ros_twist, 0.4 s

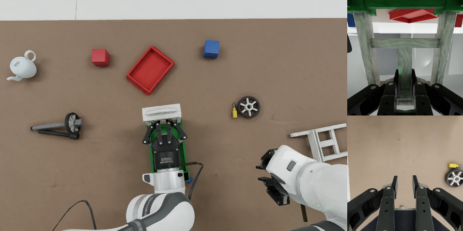R 368 -242 205, -1 15 -99, 99 11 0, 29. L 541 36 161, 99 10 -10, -10 99 0, 21. Camera 454 0 873, 12 0 -99, -1 -100 0

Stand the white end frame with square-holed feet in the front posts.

right_twist: {linear: {x: 0.000, y: 0.000, z: 0.000}, angular: {x: 0.00, y: 0.00, z: 0.00}}
right_gripper: {position: 0.029}
left_twist: {linear: {x: 0.000, y: -0.002, z: 0.030}, angular: {x: 0.00, y: -0.06, z: -0.01}}
left_gripper: {position: 0.036}
